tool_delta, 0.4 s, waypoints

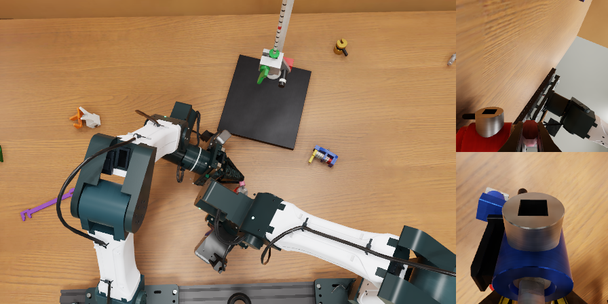R -10 854 124, -29 95 9, -78 -30 55, 28. L 26 863 227, 87 39 -30, 46 -87 18, 11. Camera 928, 0 95 32, 100 0 0

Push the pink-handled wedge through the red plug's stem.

R495506498498498498472 L495500503499501500489
